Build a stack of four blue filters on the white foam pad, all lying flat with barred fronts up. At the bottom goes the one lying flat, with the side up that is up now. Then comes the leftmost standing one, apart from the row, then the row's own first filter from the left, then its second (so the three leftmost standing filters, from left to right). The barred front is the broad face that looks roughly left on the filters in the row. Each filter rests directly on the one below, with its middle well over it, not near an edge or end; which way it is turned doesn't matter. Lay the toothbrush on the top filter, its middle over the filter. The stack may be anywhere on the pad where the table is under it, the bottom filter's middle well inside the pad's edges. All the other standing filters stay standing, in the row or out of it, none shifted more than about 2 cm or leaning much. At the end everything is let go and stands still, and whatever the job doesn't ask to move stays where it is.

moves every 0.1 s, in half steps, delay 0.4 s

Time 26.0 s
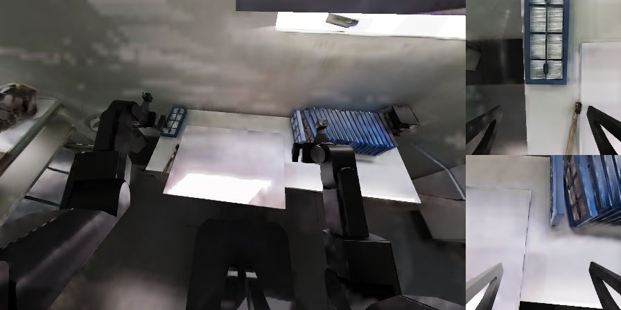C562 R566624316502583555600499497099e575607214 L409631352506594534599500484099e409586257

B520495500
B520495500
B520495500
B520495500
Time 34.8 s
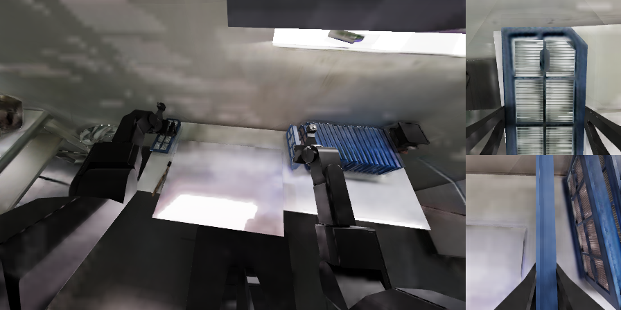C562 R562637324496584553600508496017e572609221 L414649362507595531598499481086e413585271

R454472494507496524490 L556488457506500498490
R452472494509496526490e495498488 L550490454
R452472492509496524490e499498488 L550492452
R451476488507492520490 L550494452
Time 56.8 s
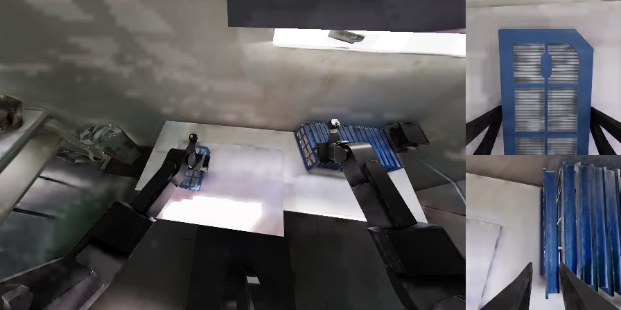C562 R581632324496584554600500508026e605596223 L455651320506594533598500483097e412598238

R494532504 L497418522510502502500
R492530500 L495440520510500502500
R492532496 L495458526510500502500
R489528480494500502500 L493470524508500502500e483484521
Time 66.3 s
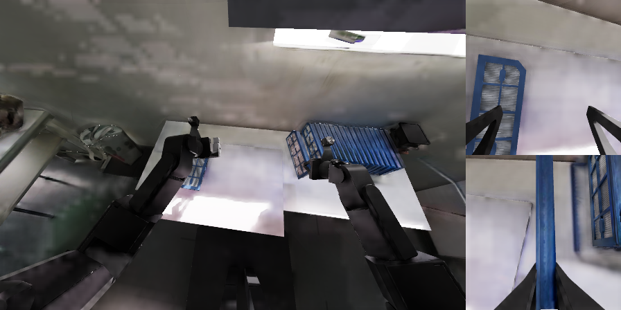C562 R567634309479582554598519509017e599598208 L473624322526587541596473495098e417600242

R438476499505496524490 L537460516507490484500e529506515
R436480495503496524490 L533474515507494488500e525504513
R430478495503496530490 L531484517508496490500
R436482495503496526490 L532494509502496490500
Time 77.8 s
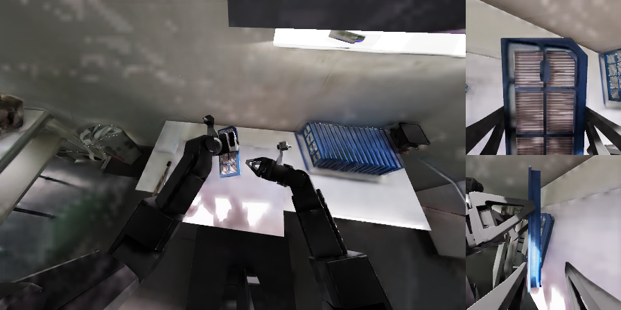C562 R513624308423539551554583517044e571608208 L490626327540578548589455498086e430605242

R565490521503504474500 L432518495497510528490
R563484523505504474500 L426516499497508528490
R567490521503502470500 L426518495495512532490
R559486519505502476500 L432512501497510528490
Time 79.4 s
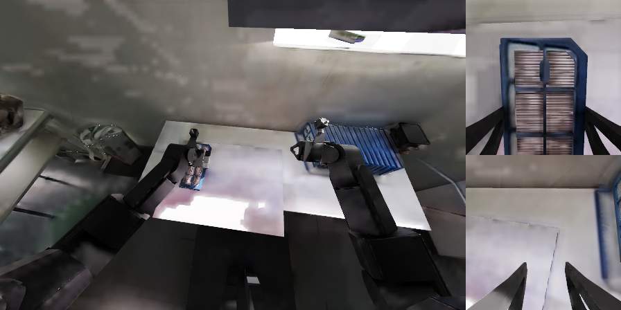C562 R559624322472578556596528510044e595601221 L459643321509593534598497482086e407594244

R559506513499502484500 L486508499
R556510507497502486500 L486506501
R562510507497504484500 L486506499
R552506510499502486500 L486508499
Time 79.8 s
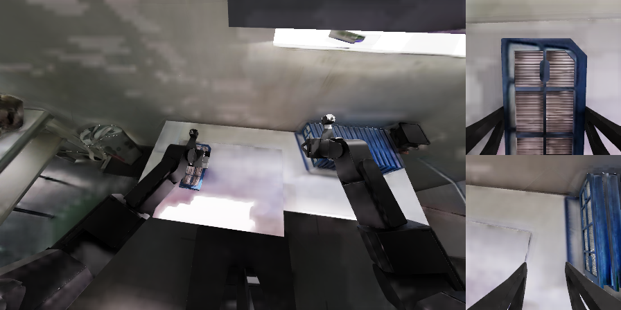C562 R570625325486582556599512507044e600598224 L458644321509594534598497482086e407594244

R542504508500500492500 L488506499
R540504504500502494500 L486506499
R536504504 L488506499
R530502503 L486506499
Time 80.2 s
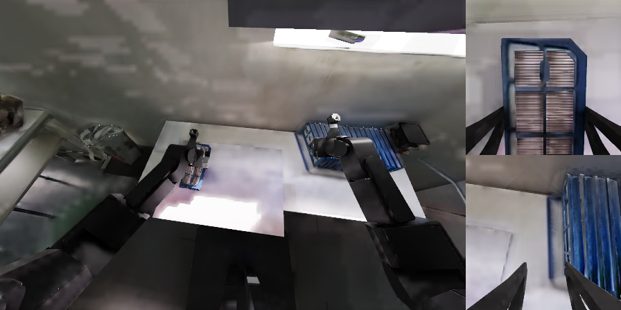C562 R578627326493583555600504507044e604596225 L458644321509594534598497482086e407594244

R530504501 L488506501
R532502503 L486506499
R532502503 L486506499
R526500501 L486506499
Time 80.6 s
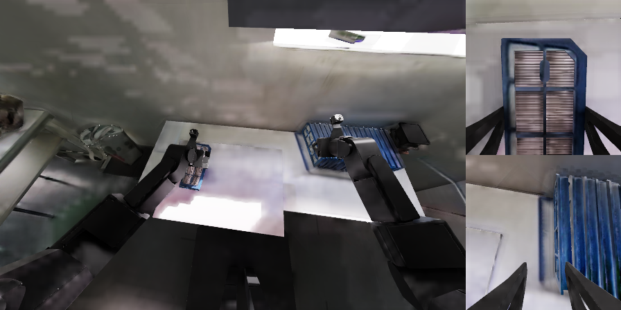C562 R582629327495583555600502507044e606595225 L458644321509594534598497482086e407594244

R520498501 L488506501
R516496501 L488506499
R514496501 L486506499
R514496501 L488506499
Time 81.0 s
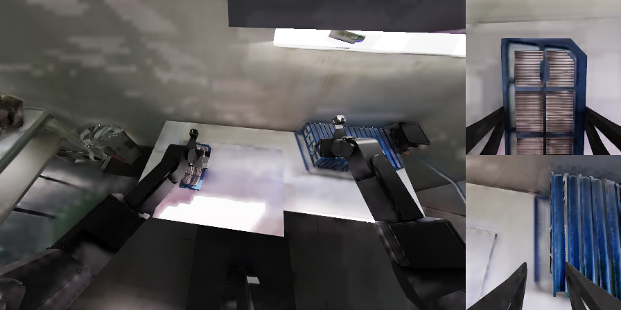C562 R585630327495583555600502507044e607594225 L458644321509594534598497482086e407594244

R514496501 L486506499
R512496501 L488506499
R506496502 L486506499
L488506499
L488506499
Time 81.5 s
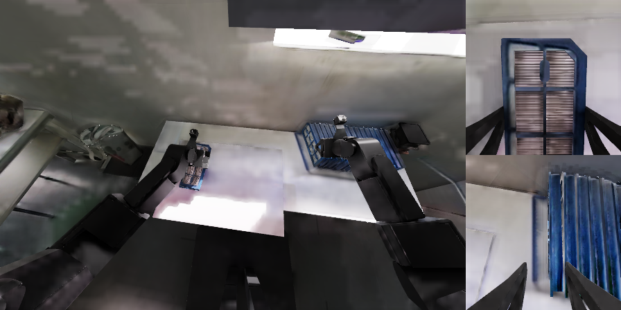C562 R586630327496583555600501506044e608593225 L458644321509594534598498482086e407594244

L486506499
R500504506500500498488 L488506499498500504515
R501508512500500498488 L486506499498500504515
R499514518500500498478 L488498501498500504511
R497518518498500500485 L490482504
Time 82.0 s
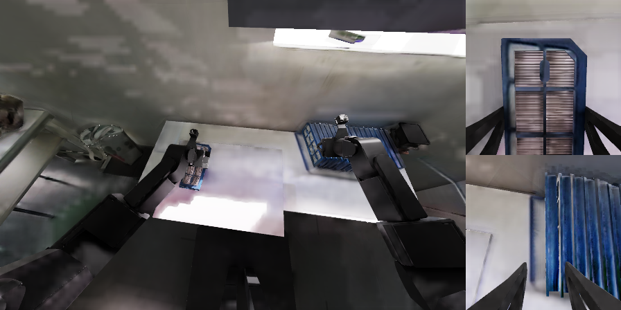C562 R587630328496583555600501506044e608593225 L458644321509594534598498482086e407594244

R495522516498500500478 L498460504
R493522514500500500485 L500440506
R488530509 L503422514508502498500
R486536503 L503418518510502498500
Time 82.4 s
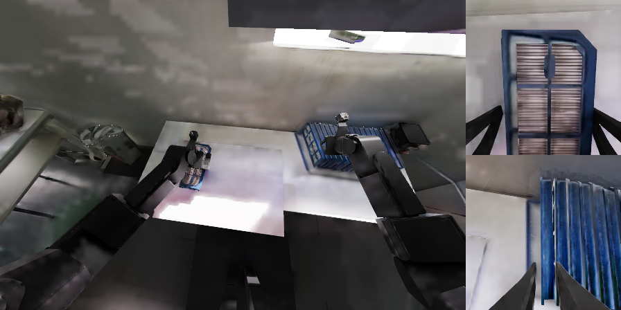C562 R589630330497583556600500505019e608593227 L457646320507595532598499482098e406594244

R488534499 L505442516510502500500
R488528497 L503464516510500500500
R487520481 L500478510e487486515
R486520465 L500480510e485484515
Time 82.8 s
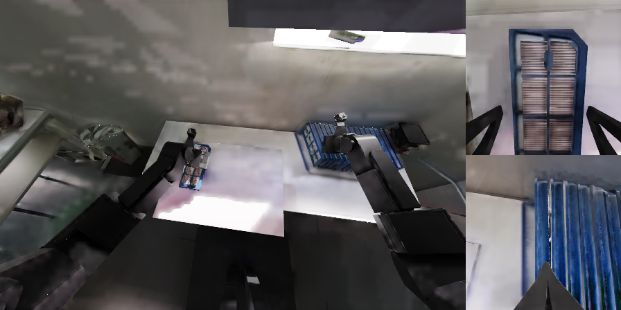C562 R591634333498583556600500505000e608593230 L456640318506595529598499482098e405592245

R488516449 L502480508
R487516435 L508482506
R487516431494496500500 L508486504
R491516428494496498500 L506492504
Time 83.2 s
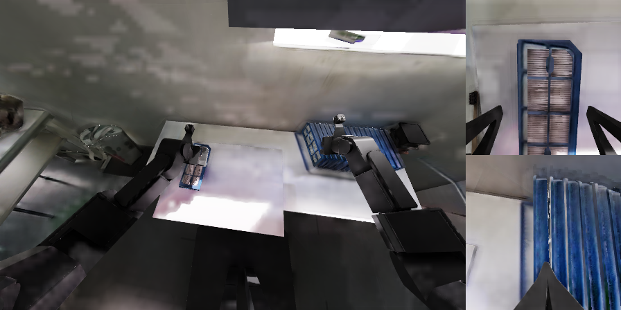C562 R591635333498582557600500505000e608593229 L455636320505595532599500483098e403591246

R493516428494498498500 L502494504e489486515
R491516428 L500496502e487484517
R492516448 L494498500
R492514456
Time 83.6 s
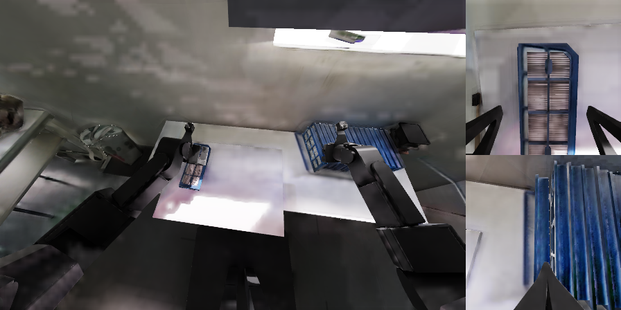C562 R590635325497581558600500505000e608593221 L456634320506594533598500482098e402590247

R492512456
R492502458
R493494470
R491490480 Le489486513
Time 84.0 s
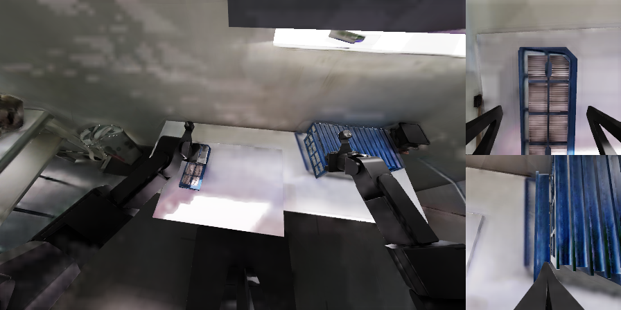C562 R590635317497582558600500505000e609592213 L456633321506594534598500482098e401589249

R491492486 Le489484515
R489488486500498502522 L496494504
R491484488500498502522 L502494502
R496478490502498500516 L504498500
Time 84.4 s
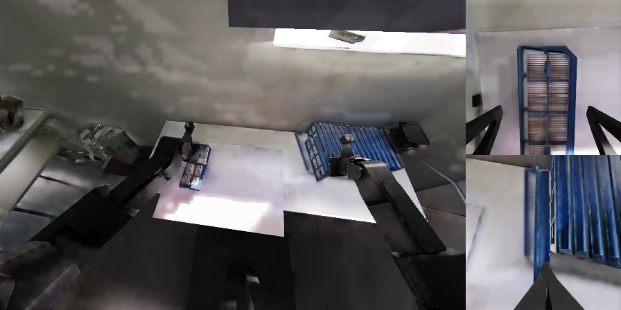C562 R590635312498583556600499505000e610591210 L456634320507594533598499482098e401588249

R494480494 L504498500
R494486492502498500529
R494488490500498500529 Le493488512
R494490492500498500515 Le492488510
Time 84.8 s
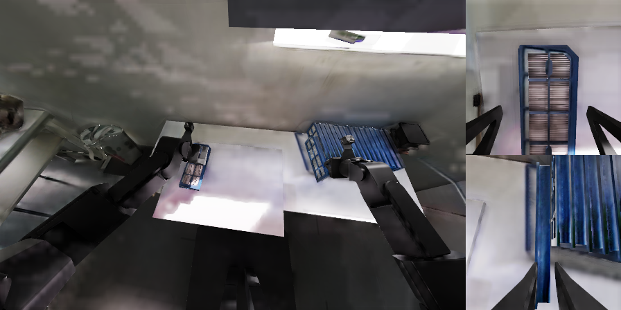C562 R590635310497584554600500505021e611591209 L456634320506594533598500482098e399587250

R492490496 L496498500
R490492496 L496500500
R490492496
R490492496
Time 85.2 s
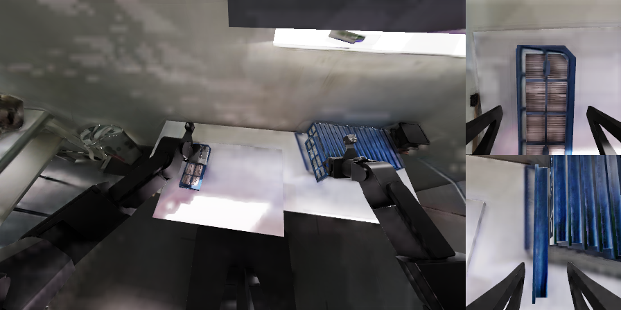C562 R591633310498584554600499505049e611590208 L457633320507594533598499482098e399586251

R494494496
R496496496
hold
hold
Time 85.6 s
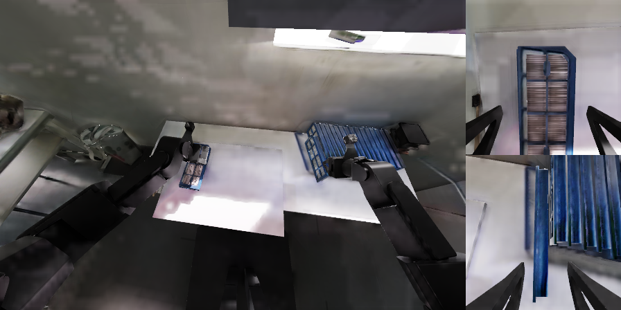C562 R590633310497584555600499506049e611590208 L457633321507594534598500482098e399586252

hold
hold
R496516498500502500500
R490528498500504500500
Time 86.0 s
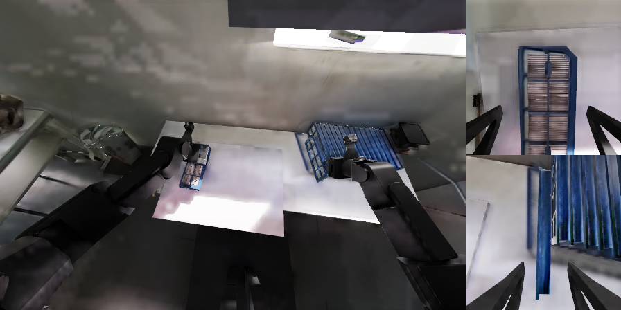C562 R590632309497584555600500506049e611590207 L456633321506594534598500482098e399586252

R488536497498504500500
R486534495
R496536494
R500534496
R500536494
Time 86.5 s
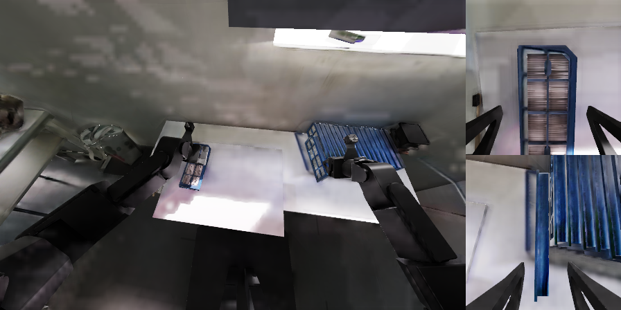C562 R590632310498582557600499505049e611590207 L456633320506594533598500482098e399585252

R496534494
R496532494
R496534494
R496530494
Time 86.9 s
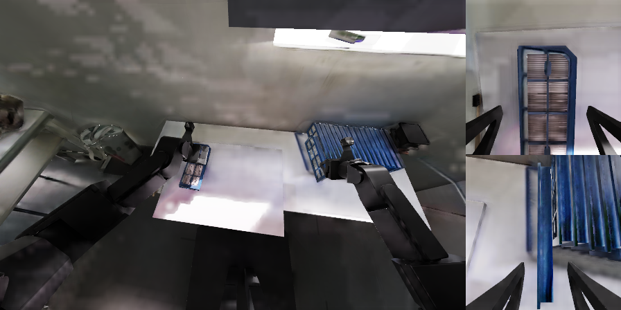C562 R589636310498582557600500504049e609591207 L456633320506594533598500482098e399585252

R498524494
R496518496
R496518496
R496518496
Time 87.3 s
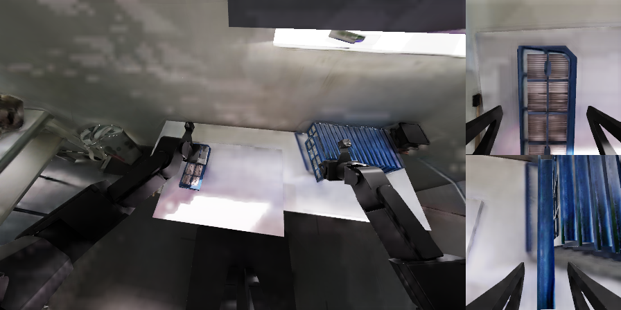C562 R589639310498582557600500504049e609592207 L456633320506594533598500482098e399585252

R496512498
R500504500
hold
hold
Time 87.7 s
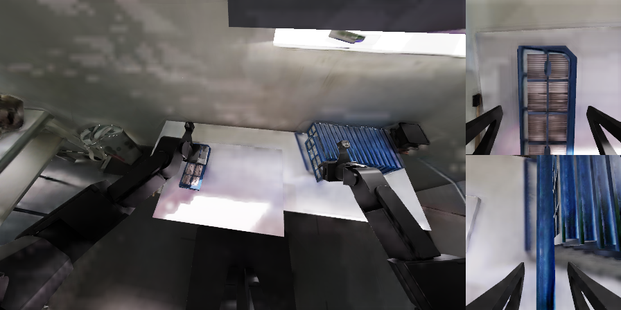C562 R589640309498583556600500504049e608592207 L456633320506594533598500482098e399585252

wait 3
R498500500500502500460
R500500500500502500460
R498498500500500502466
R500498500500500500484
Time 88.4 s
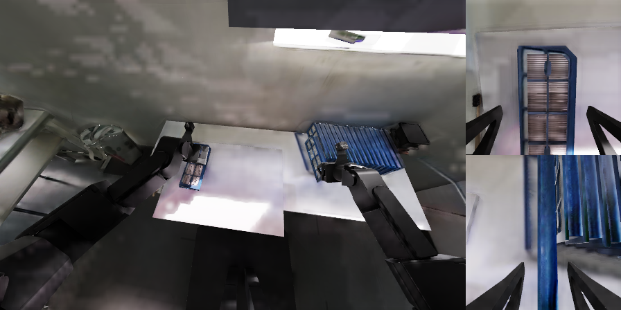C562 R589642309498583555600500504049e608592207 L456633320506594533598500482098e399585252

R502498500500500500484
R500498500500500500484
R494480496 L516488501502498492500
R486464495500500502490 L532476505503494486500
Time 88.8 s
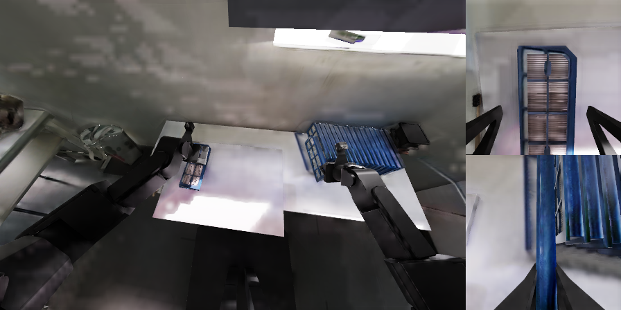C562 R588642309499583555600500503017e607593207 L456633320506594533598500482098e399585252

R464450496502496510490 L556460507507490478500
R444442499507496516490 L577450511511488469500
R428448503509496522490 L590450506510492465500
R416458504509494528490 L580452504509492470500
R436470501507496522490 L558464501507492478500
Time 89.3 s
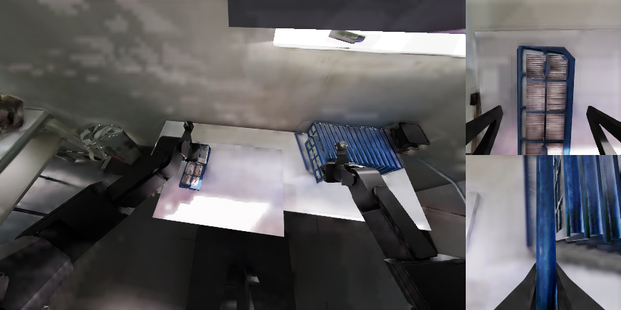C562 R587640308498585553600501503017e607593207 L457632321509594534599496486098e399586252

R436474501505496522490 L560466501507492476500
R426476501505494526490 L562464499505490474500
R426474503507494526490 L564466497505492476500
R426474503505494526490 L564468497505494476500
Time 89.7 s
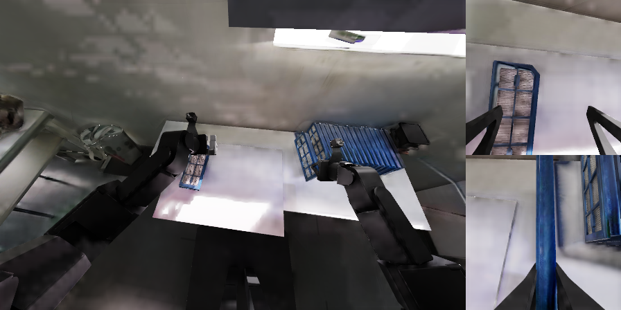C562 R574634308485582555599515505017e603595206 L470622324522588542598479492098e406591252

R422474504505494528490 L560470499505492476500
R426474503507496526490 L556472497503492478500
R428474505507496526490 L554484496503494482500
R424474503505494528490 L548492500503494484500
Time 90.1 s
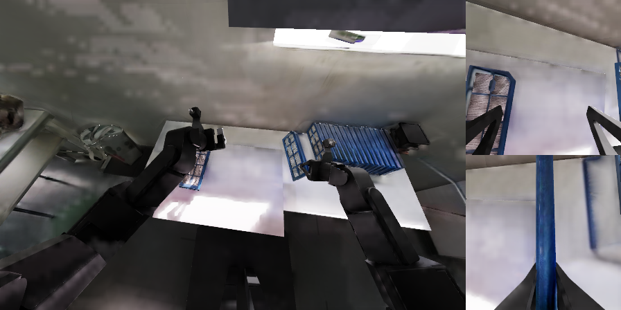C562 R562633307470578554595531507017e598598206 L479616325531582547594466497098e413595252

R430476503505496524490 L542502498499494486500
R430480505505496524490 L532512499500496490500
R426480505505496528490 L526524499498498492500
R434482505503496526490 L520530497494498494500
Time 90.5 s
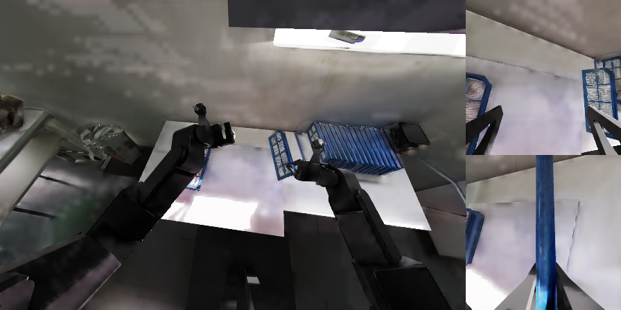C562 R548631307455570555587548511017e591602206 L488612327538576552590456499098e420599252

R434486503501496524490 L516520495494498496500
R430486505503496526490 L512510495
R430486505503496526490 L510506496
R440490505501496522490 L510506494
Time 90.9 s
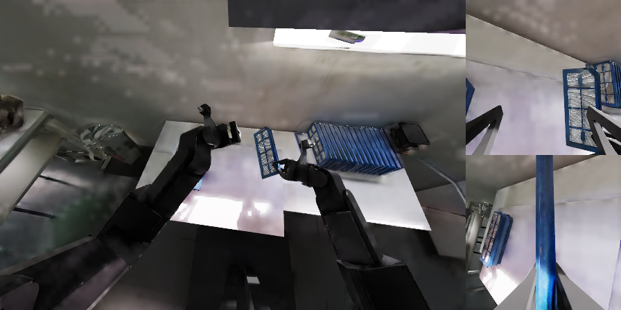C562 R534627307441559555577562515017e584604206 L492612328541573555588452500098e425601251

R448488504501496520490 L510506494
R452488506503498518490 L508504496
R460490506503498516490 L502502498
R476492505500498510490
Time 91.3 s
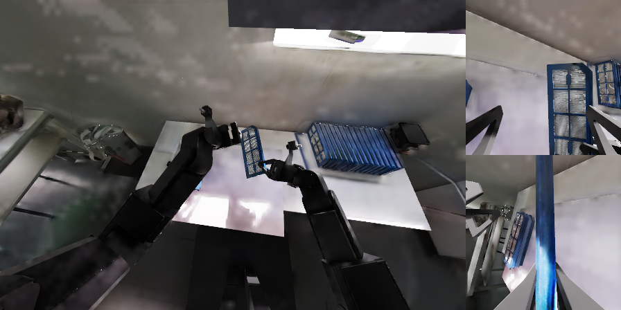C562 R520625307430548554565574518017e577607207 L493614328541574554587451501098e426602251

R482492505500500508490
R480488505502500508490
R476490505502498508490
R478492505500498508490
